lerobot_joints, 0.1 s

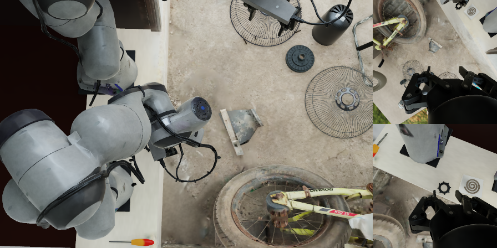R joints 15 -8 26 -167 15 133 3, 149 -56 230, -42 -18 -89, -39 92 0, 65. L joints 11 -13 0 -124 -16 107 -40, 471 244 513, -1 -28 -96, -82 55 -15, 88. Camera 245 -194 1438, 1 17 -99, 100 1 1
{"right_j1.pos": 15.0, "right_j2.pos": -8.2, "right_j3.pos": 25.6, "right_j4.pos": -167.0, "right_j5.pos": 15.5, "right_j6.pos": 132.6, "right_j7.pos": 2.8, "right_grip.pos": 73, "left_j1.pos": 11.0, "left_j2.pos": -12.8, "left_j3.pos": 0.3, "left_j4.pos": -124.0, "left_j5.pos": -15.7, "left_j6.pos": 106.7, "left_j7.pos": -39.6, "left_grip.pos": 100}

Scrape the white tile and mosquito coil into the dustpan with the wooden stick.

{"right_j1.pos": 15.5, "right_j2.pos": -10.9, "right_j3.pos": 25.4, "right_j4.pos": -168.3, "right_j5.pos": 17.1, "right_j6.pos": 132.2, "right_j7.pos": 2.1, "right_grip.pos": 73, "left_j1.pos": 11.0, "left_j2.pos": -12.8, "left_j3.pos": 0.3, "left_j4.pos": -124.0, "left_j5.pos": -15.7, "left_j6.pos": 106.7, "left_j7.pos": -39.6, "left_grip.pos": 100}
